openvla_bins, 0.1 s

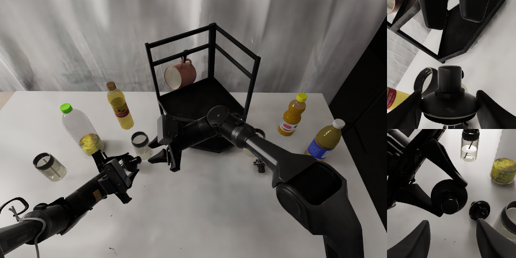R -117 68 635, -84 40 35, -12 -79 61, 46. L -191 106 657, 45 -39 81, 48 87 15, 55. Camera 717, -3 -62 -79

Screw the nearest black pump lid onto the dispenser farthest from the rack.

128 128 128 128 128 128 117 128 128 128 128 128 128 127
